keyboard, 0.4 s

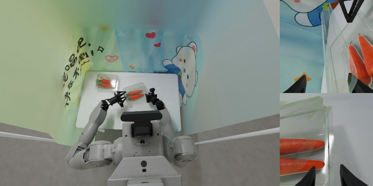R 71 1270 468, -42 57 70, 91 26 34, 32. L -130 1193 435, 82 23 53, 9 86 -51, 54. Camera 1343, 0 94 35, 100 0 0

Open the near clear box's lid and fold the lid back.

R> a9 f14 w15 x32 L> x1
